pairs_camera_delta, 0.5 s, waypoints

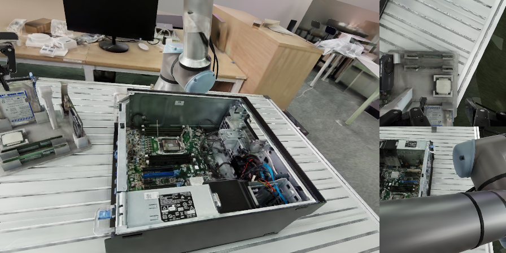R -446 -84 430, -23 74 63, -76 26 -59, 57. Camera 506, 23 -74 -63

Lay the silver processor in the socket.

position x=-39 y=+83 z=+84 rotation rx=-0.1 ry=+0.1 rz=+0.0 grip=+1
